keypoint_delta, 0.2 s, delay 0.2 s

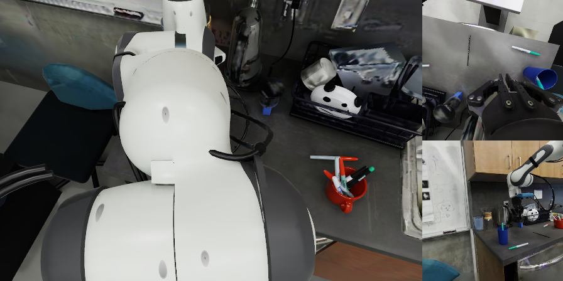R -60 686 468, 0 99 -15, -99 1 12, 16. Camera 836, -2 86 50, 100 2 0

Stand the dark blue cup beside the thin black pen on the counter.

R438477502498503523507502522
